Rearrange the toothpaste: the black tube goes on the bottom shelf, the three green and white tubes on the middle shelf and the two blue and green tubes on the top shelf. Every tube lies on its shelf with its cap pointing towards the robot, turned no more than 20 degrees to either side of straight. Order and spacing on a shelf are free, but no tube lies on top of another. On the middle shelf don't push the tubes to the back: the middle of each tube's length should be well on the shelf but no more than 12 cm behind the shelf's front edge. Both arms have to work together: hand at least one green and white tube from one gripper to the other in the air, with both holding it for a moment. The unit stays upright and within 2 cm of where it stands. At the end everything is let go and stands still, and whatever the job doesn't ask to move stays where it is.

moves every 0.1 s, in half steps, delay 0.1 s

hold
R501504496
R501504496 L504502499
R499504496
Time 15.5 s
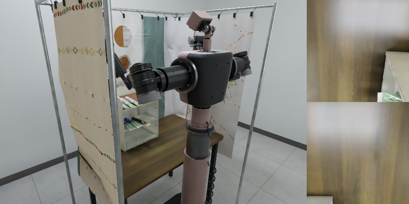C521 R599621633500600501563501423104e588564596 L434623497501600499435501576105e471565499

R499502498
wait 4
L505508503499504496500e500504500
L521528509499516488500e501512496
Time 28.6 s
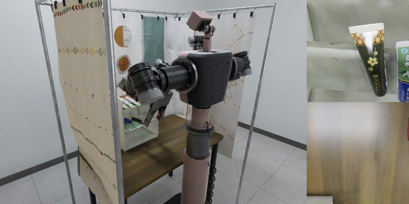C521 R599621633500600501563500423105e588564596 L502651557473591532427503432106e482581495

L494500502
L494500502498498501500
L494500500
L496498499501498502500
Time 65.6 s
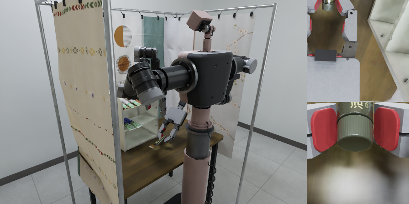C521 R521690557452575454430500572023e618614568 L506627551499595530420481556106e482579497

L472452495507486519500e509454518
L483472498503492512500e507472511
L494490500e503488503
hold
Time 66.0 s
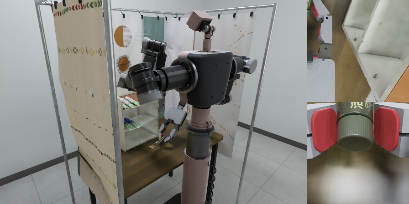C521 R521690557452575454430500572023e618614568 L501619550485593533418470548106e483571500

hold
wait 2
L498498501501494498500e500500500
L493496506505482495500e500498500
L483492515506468492500e501496502
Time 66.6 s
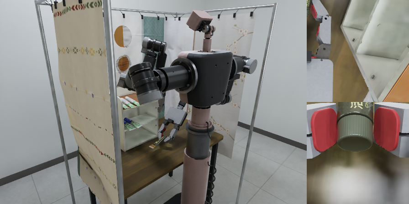C521 R521690557452575454430500572023e618614568 L501619550484593533416470545106e483570501

L476488519507454488500e503494503
L470486521510444483500e501494504
L466484520512438482500e499494502
L462484521514432482500e501492504
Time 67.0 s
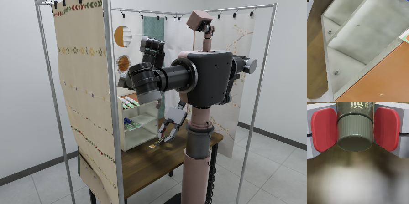C521 R521690557452575454430500572023e618614568 L495617553482593533403478509106e484569501

L460486519514432482500e501492502
L461488515512436482500e501492502
L464488512510442485500e501492502
L469490508509450487500e501494502
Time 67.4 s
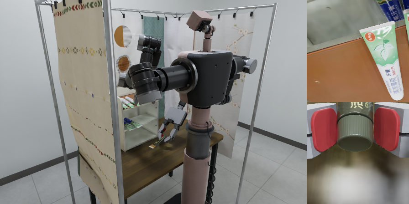C521 R521690557452575454430500572023e618614568 L487614557478592531409492459106e484568502

L476492504508464492500e501496502
L486496502505480495500e498498501
L496500501501492498500e500500500
hold
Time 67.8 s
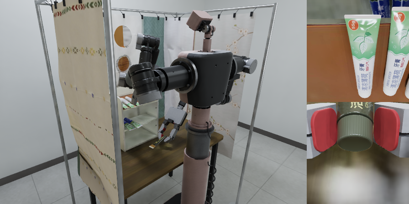C521 R521690557452575454430500572023e618614568 L483612558476592530420499440106e484567502

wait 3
Re502500499
R496500501501502498500e501500502
R490500503501506496500e499498504
R485498504503508495500e500498506
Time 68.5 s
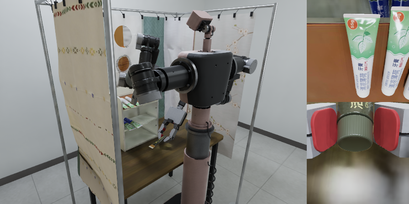C521 R520690557453576455432501573023e618614569 L483612558476592530421499439106e484567502

R481498505503510495500e498496509
R477496506504512493500e497496513
R475496507504514493500e496494516
R474494509505514495500e497494518
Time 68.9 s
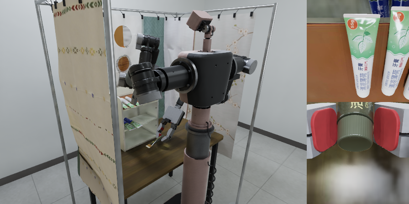C521 R516689558453579461439502579023e618613571 L483612558476592530421499439106e484567502

R473494507505516495500e497492519
R469492508505518495500e496492522
R471492508505520495500e496490522
R471492508505520496500e496490524
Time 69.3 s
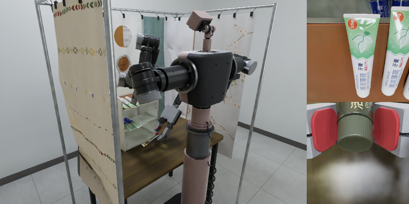C521 R510688560451582470450503587023e617612575 L483612558476592530421499439106e484567502

R472492505506518498500e498490523
R474492505504520499500e498490523
R478494504502520501500e501490525
R480494501502518501500e501490525
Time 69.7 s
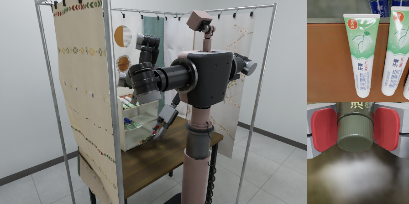C521 R504686561449583480465501594023e617610579 L483612558476592530421499439106e484567502

R484496500501516502500e498490523
R484494500501514504500e499490521
R490498501501514502500e501492520
R492498500499512502500e501492518
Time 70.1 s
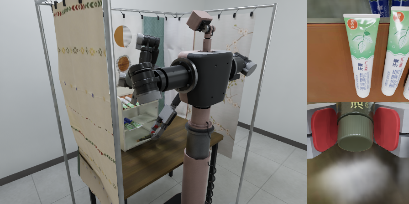C521 R500685561445582486477501597023e617608584 L483612558476592530421499439106e484567502

R494498500499510502500e502494516
R498500499499508502500e501494512
R498500499501506502500e503496510
Re500498506
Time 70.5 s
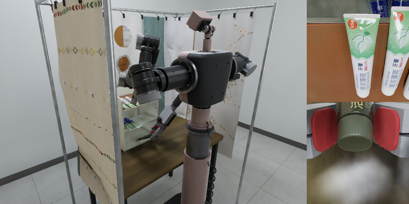C521 R499686561443581490484501599023e617606587 L483612558476592530421499439106e484567502

Re501498502
hold
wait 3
R501502502498502501500e502502499
R499508504498508501500e502506491
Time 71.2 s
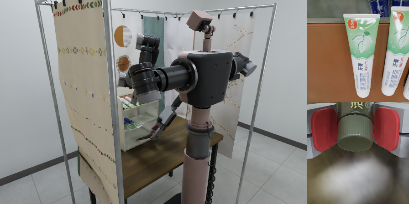C521 R499686562443581491485501599023e617606587 L483612558476592530421499439106e484567502

R498514507499516498500e499508480
R498520509498524499500e500512469
R497520511496530501500e502514462
R500520516496536501500e502516456
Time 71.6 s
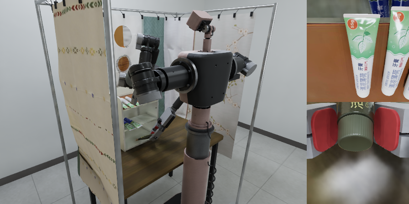C521 R499689564442582498500502600023e617608583 L483612558476592530421499439106e484567502

R497514519497540503500e501514450
R495508520495542505500e502514448
R498504521494542510500e504512447
R498498523495542512500e507510448
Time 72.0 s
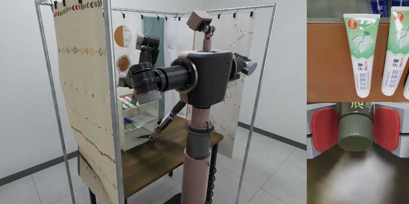C521 R498691570441580514530505595023e617611573 L483612558476592530421499439106e484567502

R501494525495540512500e505506449
R500488523495536512500e503504451
R502486522495532512500e503502458
R501486518496526509500e501500465
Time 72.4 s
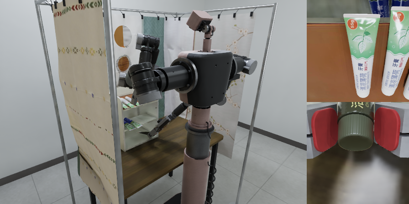C521 R498689576440575529555513582023e618612563 L483612558476592530421499439106e484567502

R502490514498520507500e501498473
R502494508497512505500e502500485
Re503502495
hold
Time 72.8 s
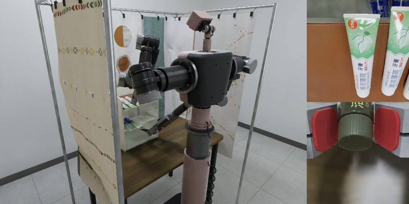C521 R498687578441573535564517575023e618612558 L483612558476592530421499439106e484567502

hold
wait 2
R493510504
R486518508
R486522508
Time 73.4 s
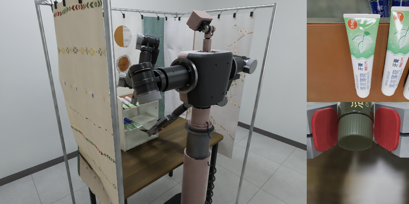C521 R497689578441573535564517574023e617612558 L483612558476592530421499439106e484567502

R486520508
R488520508
R489520507
R495516504
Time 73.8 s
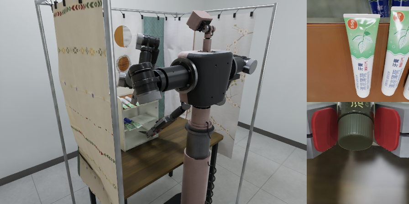C521 R495693580441573535565517574023e615611558 L483612558476592530421499439106e484567502

R498512501
R500510500
R500510500
R500504500
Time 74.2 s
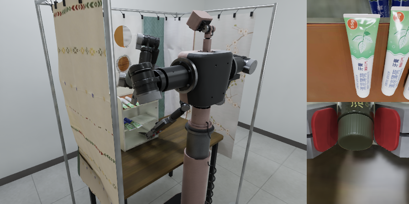C521 R494696581441573535565517574023e614610558 L483612558476592530421499439106e484567502

hold
R500500500500500500519
R500498500500500500519
R498494501500500500507
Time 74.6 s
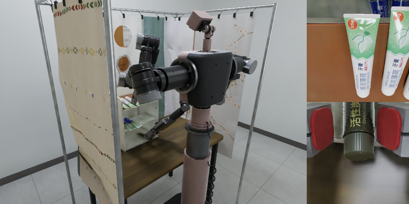C521 R493695580440572535564518575036e613610558 L483612558476592530421499439106e484567502

R501492502e499500513
R505484496e506502513
R507476496
R505484496
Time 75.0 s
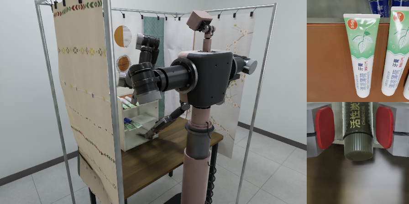C521 R494693581441572535565517574041e614610560 L483612558476592530421499439106e484567502

R507484496
R511478493
R505486495
R506488492499498498500
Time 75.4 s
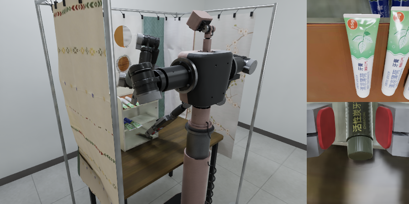C521 R495689580440572535565517574041e615611560 L483612558476592530421499439106e484567502

R511482487
R506486490
R505488488499500496500
R510484485498500494500
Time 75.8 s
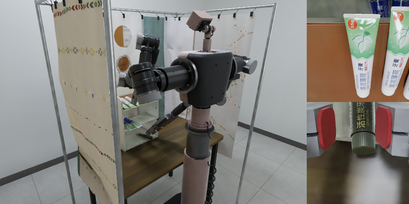C521 R498687578442573535565516574041e616611559 L483612558476592530421499439106e484567502

R505488486
R505488486497500497500
R510484483
R505486488499500498500
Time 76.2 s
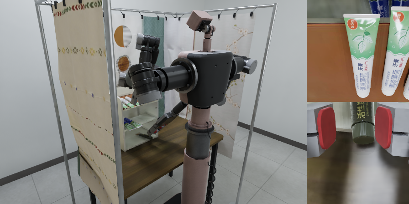C521 R499684575444576534565516574041e615611558 L483612558476592530421499439106e484567502

R501494496499500498540e492496510
R498496499500500500540e493498512
R498494501500498500540
R500494500500498500526
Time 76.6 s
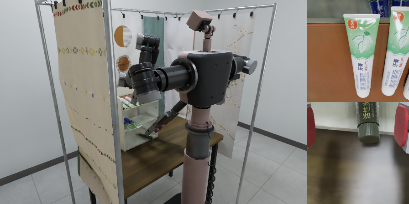C521 R499682574444576533565516574087e614610559 L483612558476592530421499439106e484567502

R500496500500500500510
hold
hold
hold
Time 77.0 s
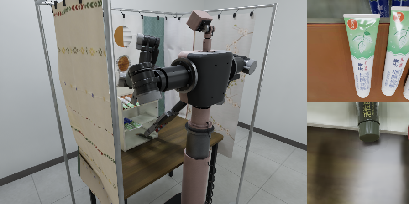C521 R500682573444576533565516574106e614610559 L483612558476592530421499439106e484567502

R504502499e500500500
R510506497496496495500e500500500
R515510494493492489500e499500498
R520512490490490486500e499500496
R523510485488486487500e499502496
R521504484487484489500e501502498
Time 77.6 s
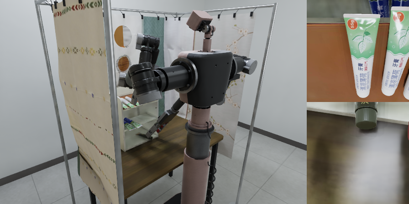C521 R503683572449582525561514578106e614610559 L483612558476592530421499439106e484567502

R518500483487480489500e501502498
R514492484488478493500e499502498
R511486487489478497500e502504499
R508484490490480501500e502504499
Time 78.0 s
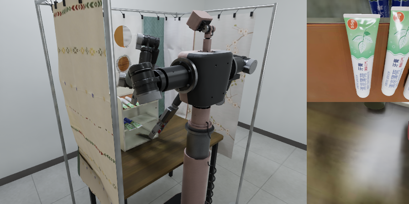C521 R506683568452587509548518586106e614611559 L483612558476592530421499439106e484567502

R502482493492484502500e502502499
R503486495494486502500e500502500
R499490498497492503500e500502500
R500496500e502500499
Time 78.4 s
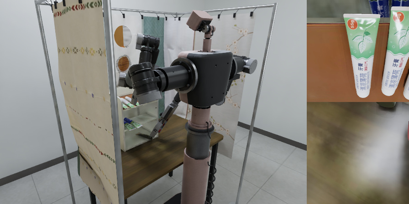C521 R507680566450587499538523590106e614611559 L483612558476592530421499439106e484567502

hold
hold
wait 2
R502500499501498498500e498498501
R506502498501494498500e499500502
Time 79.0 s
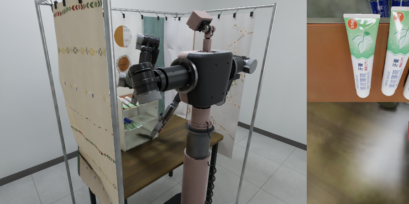C521 R507680566450587498537523590106e615611558 L483612558476592530421499439106e484567502

R507504494500488500500e503502503
R512508491501482498500e503502503
R518510491501478498500e504502505
R520508488502474499500e505504505
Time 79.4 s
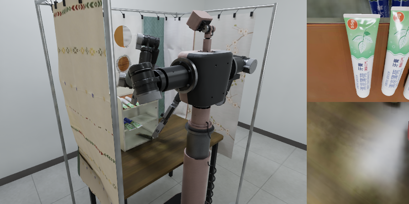C521 R509681565451587494527522594106e615612559 L483612558476592530421499439106e484567502

R522508488502470499500e506504507
R523506485502468501500e505504509
R521502486501466504500e506504509
R523500485502464506500e505504509
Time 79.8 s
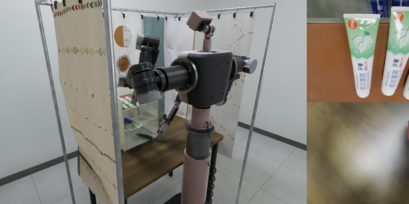C521 R513682562453587484504520598106e616613561 L483612558476592530421499439106e484567502

R522496488502462508500e505504511
R520494488503462510500e505504511
R516490489503464512500e507504511
R516486491504464515500e507504511
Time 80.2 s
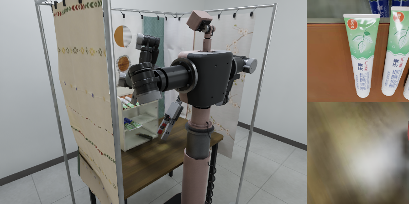C521 R518681558453584473475517595106e617613563 L483612558476592530421499439106e484567502

R515484494504466515500e508504508
R513484494504470515500e506504509
R509482495505472517500e506504509
R510484497506474515500e505502509
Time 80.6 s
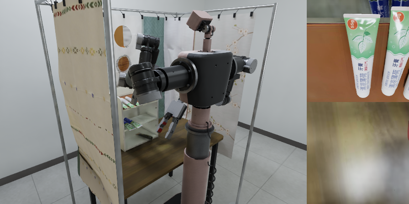C521 R520677557451579464450509586106e619614565 L483612558476592530421499439106e484567502

R506484500506478513500e502502508
R504486501503484512500e502502506
R504490501502488508500e503502503
R502494499502492506500e501500504
